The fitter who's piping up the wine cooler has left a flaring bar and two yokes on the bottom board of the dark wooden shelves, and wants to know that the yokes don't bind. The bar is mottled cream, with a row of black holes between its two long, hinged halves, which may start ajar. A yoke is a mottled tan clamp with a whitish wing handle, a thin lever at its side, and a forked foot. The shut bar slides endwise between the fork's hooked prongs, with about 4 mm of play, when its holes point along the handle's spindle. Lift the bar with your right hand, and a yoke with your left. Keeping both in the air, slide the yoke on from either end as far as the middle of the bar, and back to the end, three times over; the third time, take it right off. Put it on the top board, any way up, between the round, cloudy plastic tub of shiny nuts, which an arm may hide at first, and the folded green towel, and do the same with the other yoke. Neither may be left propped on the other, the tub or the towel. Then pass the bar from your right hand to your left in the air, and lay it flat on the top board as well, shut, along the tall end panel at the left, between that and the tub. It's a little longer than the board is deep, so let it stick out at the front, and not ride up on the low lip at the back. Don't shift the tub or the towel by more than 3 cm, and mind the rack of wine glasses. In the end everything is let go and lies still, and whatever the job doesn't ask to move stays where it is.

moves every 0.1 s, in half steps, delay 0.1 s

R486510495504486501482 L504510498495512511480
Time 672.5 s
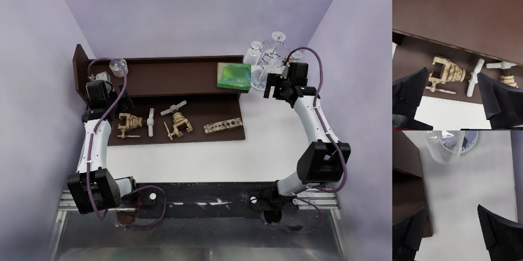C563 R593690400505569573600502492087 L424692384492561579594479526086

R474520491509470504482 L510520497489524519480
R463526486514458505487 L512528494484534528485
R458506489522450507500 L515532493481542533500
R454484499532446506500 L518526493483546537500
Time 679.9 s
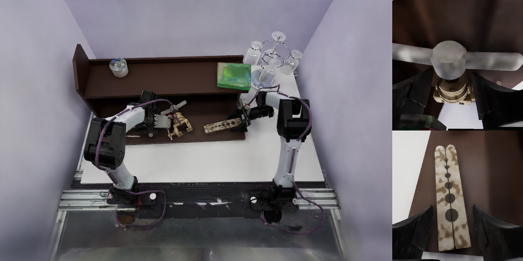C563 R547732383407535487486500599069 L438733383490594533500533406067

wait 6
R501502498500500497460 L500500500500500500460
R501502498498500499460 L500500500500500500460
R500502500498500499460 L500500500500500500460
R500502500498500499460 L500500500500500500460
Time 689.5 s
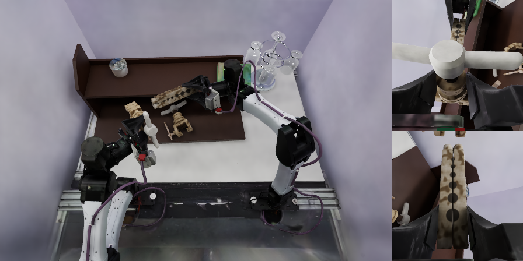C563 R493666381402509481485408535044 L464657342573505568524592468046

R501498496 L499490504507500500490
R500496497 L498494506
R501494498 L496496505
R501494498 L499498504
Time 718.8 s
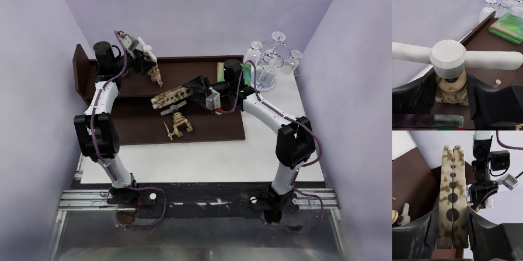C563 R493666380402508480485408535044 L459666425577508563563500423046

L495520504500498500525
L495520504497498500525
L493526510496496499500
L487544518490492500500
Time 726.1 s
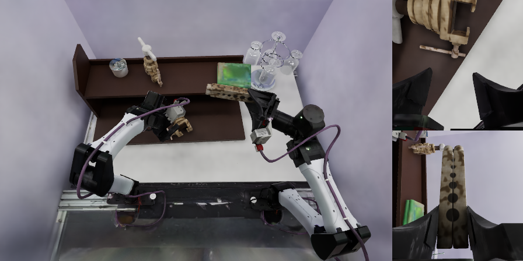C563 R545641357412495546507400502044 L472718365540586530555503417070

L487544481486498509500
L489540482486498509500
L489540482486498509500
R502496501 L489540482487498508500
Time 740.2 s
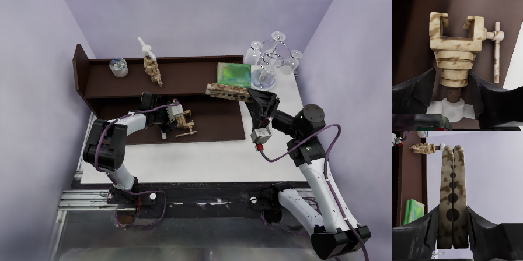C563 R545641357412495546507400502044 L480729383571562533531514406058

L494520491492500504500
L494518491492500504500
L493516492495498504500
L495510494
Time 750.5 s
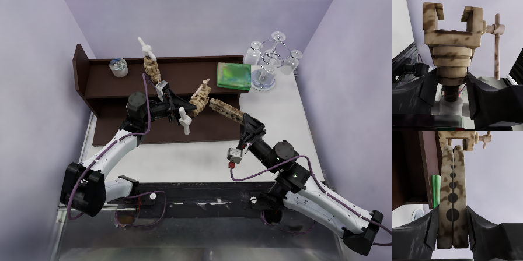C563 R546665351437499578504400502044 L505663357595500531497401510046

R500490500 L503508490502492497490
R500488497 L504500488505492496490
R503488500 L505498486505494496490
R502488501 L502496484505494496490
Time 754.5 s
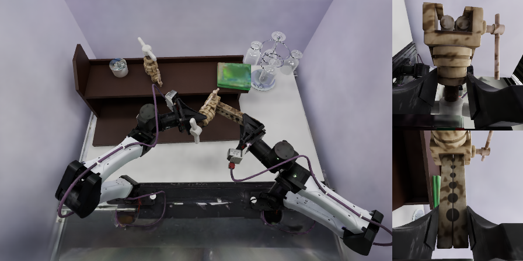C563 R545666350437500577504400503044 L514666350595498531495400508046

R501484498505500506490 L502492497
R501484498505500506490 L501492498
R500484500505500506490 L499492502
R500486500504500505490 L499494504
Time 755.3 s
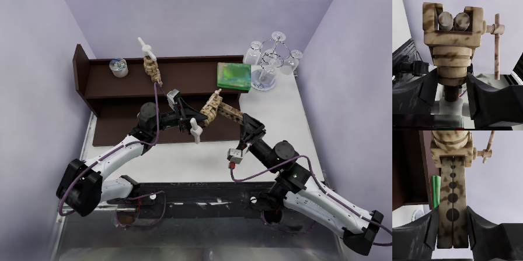C563 R546666350437499577504400502044 L514665349596497528495400508046

R500488500
R500488500
R500488500
R500488500
R500488500 L506498492500502497490
R500488500 L512500484500504497490
R500488500 L528500476
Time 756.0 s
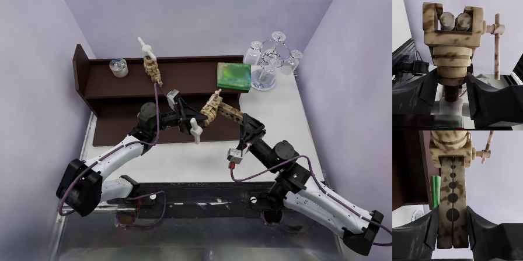C563 R546666350437499577504400502044 L514666349596498528495401509046

R500488500 L541500471
R500488500 L553502465
R502488501 L558502465
R505488504504504505490 L558504468
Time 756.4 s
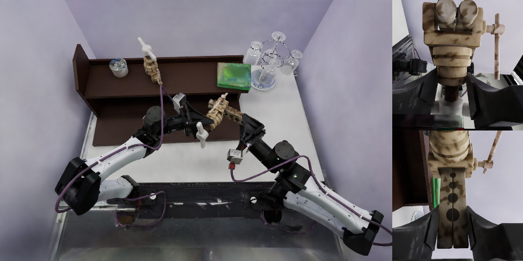C563 R545666350435499576504400502044 L521665344596498527495401510046

R505488504504504505490 L556502471
R506488502504504505490 L551502481504496498490
R506486502504504505490 L547502487506494499490
R506486502504504505490 L525502503506492499490
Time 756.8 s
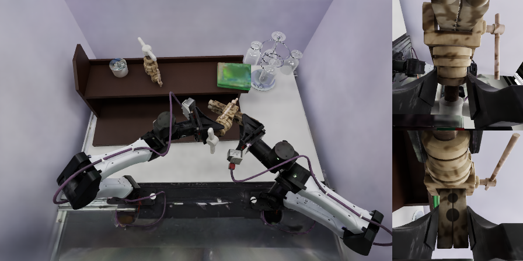C563 R545666350436500577504400503044 L529666340596498527495401511046

R503484502505502506490 L504500518506490499490
R500484500505500506490 L475500531507492498490
R500484500505500506490 L458500537507494498490
R497484498505498506490 L441500544506496499490
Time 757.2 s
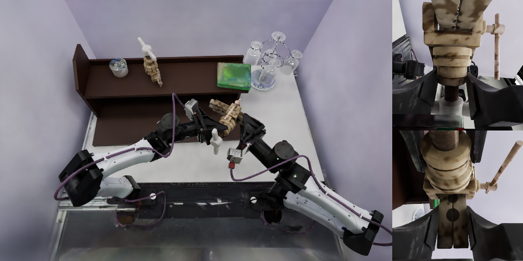C563 R546666351437500578504400503044 L530666341596499529495401511046

R497484498505498506490 L433500538506498499490
R494484495505494506490 L446498520506502499490
R490484493505492506490 L451500509506502499490
R488486493505492504490 L459504502504504498490
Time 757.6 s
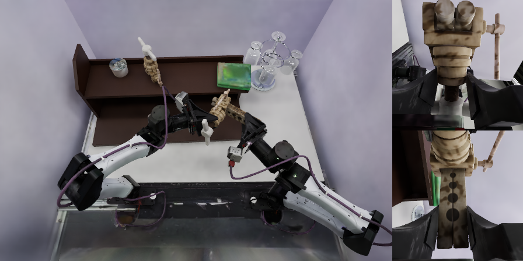C563 R547666351440499580504400502044 L522665349595498533495401510046

R490488493505492504490 L462508502
R492488494505494504490 L463510503
R494490495502494504490 L473510500
R495490496502496504490 L475510497
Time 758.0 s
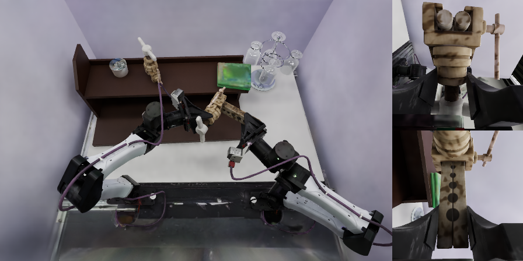C563 R547665351439499579504400502044 L518664351595498530494401510046

R495490496502496504490 L475510497503502500490
R497490498 L471510499
R498490499 L468510499
R500490500 L468510499503500500490
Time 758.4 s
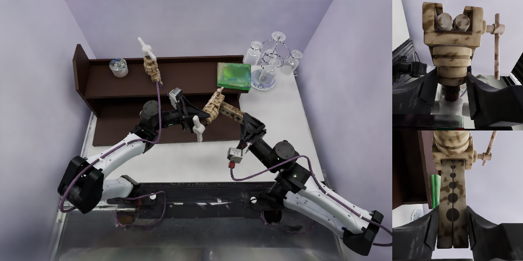C563 R546665351437499578504400502044 L516664351596498528495401510046

R501490498 L474510498
R503492500 L481512499
R504494501 L488514496
R504494501 L489514495
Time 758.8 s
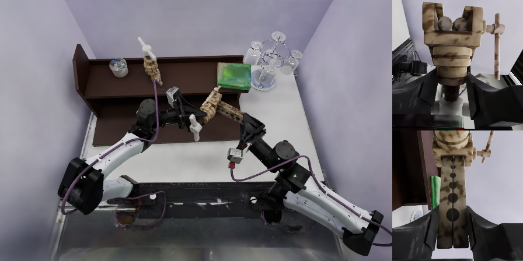C563 R546665351436498577505400502044 L514664351596497527495401510046

R504494501 L489514495
R504494501 L489514495
R504494501 L491512496
R506494502 L495506496
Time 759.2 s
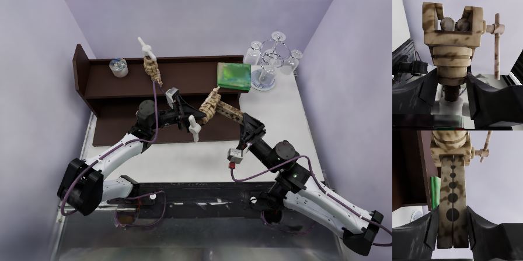C563 R545665350436498577505400502044 L513665351596497528494401510046

R508492503503504502490 L498504499
R508492503
R505492504
R505494504 L500504500
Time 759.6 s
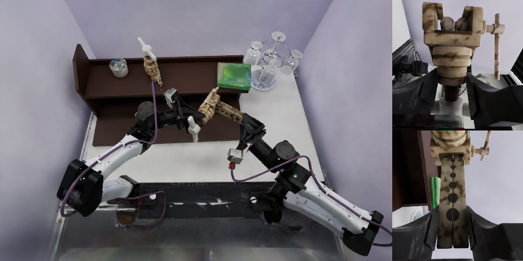C563 R545665350436498577505400502044 L512665351596496528494401508046

R503494502 L500504500
R503494502 L500504500
R503494502 L507502490500502500490
R503494502 L511498481502506501490
R502494501 L530500470
R502494501 L546500464
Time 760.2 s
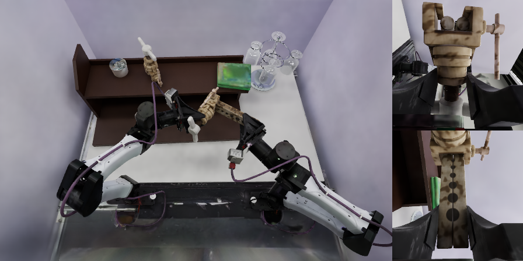C563 R545665350436498577505400502044 L512665350596496528494401508046

R502494501 L563500457
R502494501 L568504458
R503494502 L567504462
R503494502 L566504467
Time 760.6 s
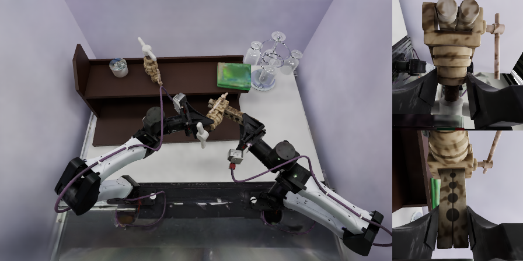C563 R545665350435498576505400501044 L521665344596496527494401509046

R505494504 L563504474503496502490
R505492504502504504490 L563502482503496502490
R505486504502504504490 L540496499504494501490
R504480501504504505490 L518490516504494501490
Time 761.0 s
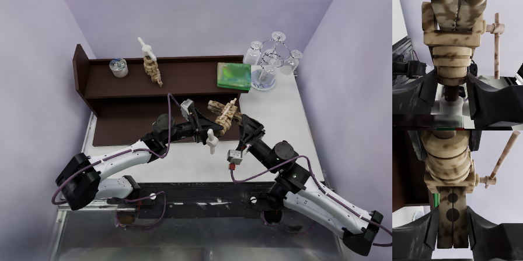C563 R545667350435500576503400503044 L528667340595498530495401509046

R502476501505502506490 L489484529506496499490
R503474500507502508490 L471482533
R503474500507502508490 L452480542
R498472499507498508490 L447480535
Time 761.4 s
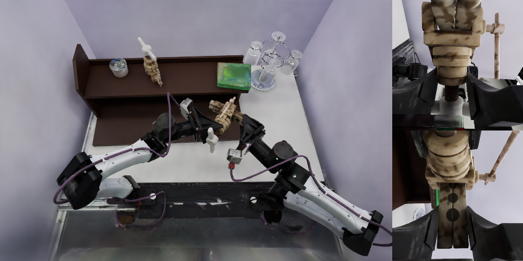C563 R546668351438501578502400504044 L526668344595499533495401509046

R494472495507494508490 L458478517504506498490
R490472493507492508490 L468478504504508498490
R489474492507492508490 L474482496504512498490
R489476492507492508490 L475484497504512498490
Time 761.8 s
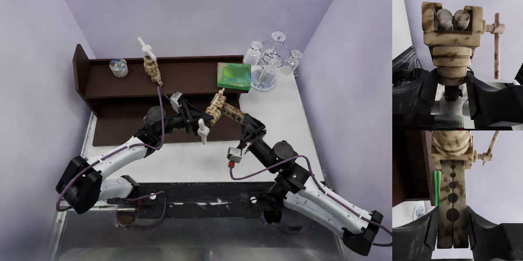C563 R547667351440501580503400503044 L519667350593499536495400509046

R492476494505494506490 L476484500504508498490
R495476496505496506490 L486486495502508497490
R495478496505496506490 L489486492502508497490
R497482498505498506490 L489488492502508497490
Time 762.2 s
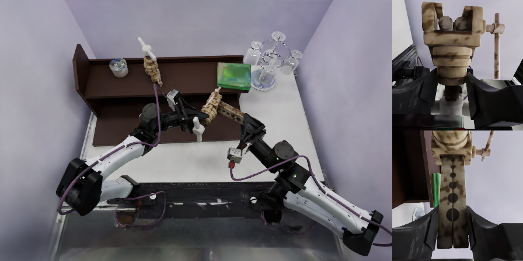C563 R546666351438500579504400503044 L515666351594498534495400508046

R497484498504498505490 L484488495501508498490
R500486500504500505490 L481488496501508498490
R500486500504500505490 L481488496501508498490
R502486501504502505490 L489488495500508497490
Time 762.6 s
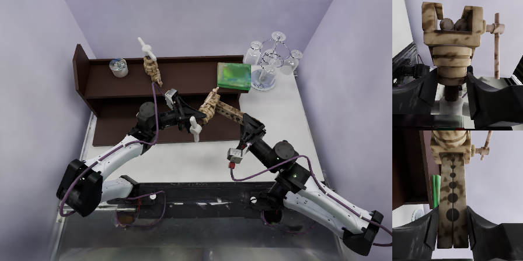C563 R546666351437500578504400503044 L513666352595498532495400508046

R502488501504502505490 L496490492500506497490
R503488500504502505490 L500490490500506497490
R504486501504502505490 L501490491501506498490
R504486501504502505490 L501492491
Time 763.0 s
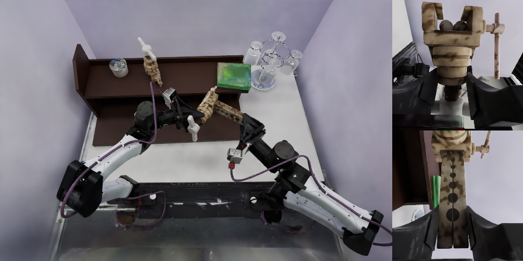C563 R545666350437500577504400503044 L511666352595498531495400508046

R504486501504502505490 L501492491
R504486501504502505490 L502492494
R503486500504502505490 L501492496
R503486500504502505490 L501492498
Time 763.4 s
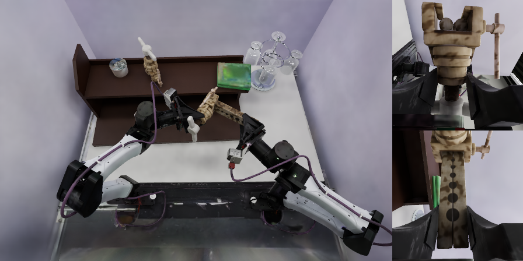C563 R545666350436500577504400503044 L511665351596498529495401509046

R503486500504500505490 L501492498
R504486501504502505490 L500492500
R504488501504502505490 L500492500
R504488501505502504490 L500492500
R503488502505502504490 L502494501
R503488502505500504490 L502494501
R502488501504500505490 L502496501
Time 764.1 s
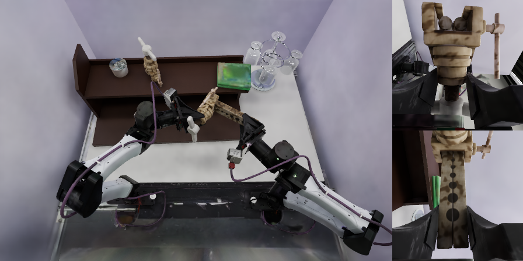C563 R545666350437499577504400503044 L511665351596497529495401508046

R500488500504500505490 L502496501
R498488499504500505490 L502496501
R500488500505500504490 L502496501
R502488501505500504490 L506500492500504497490
R502488501504500505490 L512504484499508494490
R498488499504500505490 L529504474501508496490
R498490499 L548508465500506497490
L563516457
L572520456
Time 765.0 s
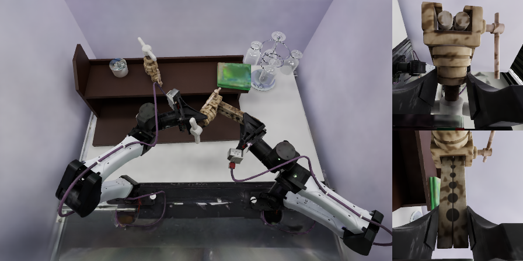C563 R545664350436497577506400501044 L515663347596494527492401507046

R505502504 L570522462
R506502505 L569522466
R506502505 L563520479500496503490
R506500505 L558516485503494502490
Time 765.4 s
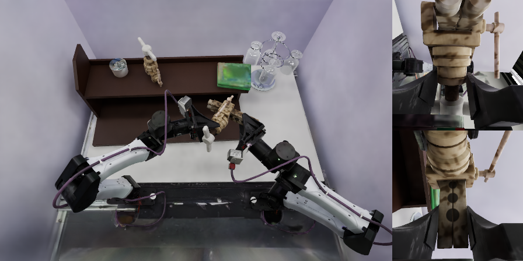C563 R545664350435498576505400501044 L525664341596495526492401510046

R505496504 L532512504503492502490
R503494502 L507510520503490502490
R500492500 L474506536503492502490
R500492500 L453506545503496502490
